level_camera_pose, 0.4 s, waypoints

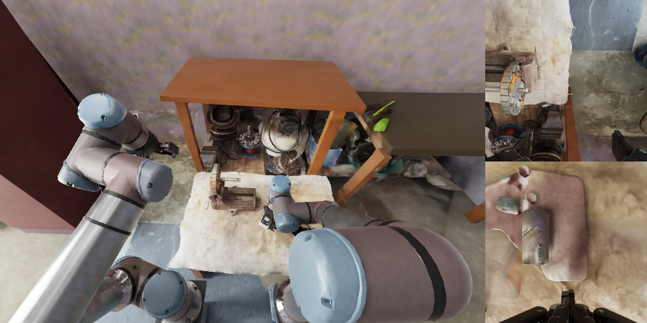R 129 868 430, -3 100 -2, 42 0 -91, 0. L -292 473 496, 0 87 49, -100 -1 1, 88. Camera 895, -1 71 70, 100 1 0
R532717357497600498542500409000 L427618374500587549400499501088

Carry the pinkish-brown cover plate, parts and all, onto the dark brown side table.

R533718357497600498542500409000
